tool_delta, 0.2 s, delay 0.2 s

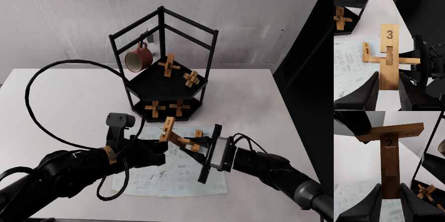R 52 497 225, -89 18 41, 36 -26 90, 24. L -23 439 199, 70 53 48, 72 -56 -42, 24. Camera 715, -1 82 57, 100 1 0

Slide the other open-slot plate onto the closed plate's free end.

R501499500501500499487 L496500500500495502488
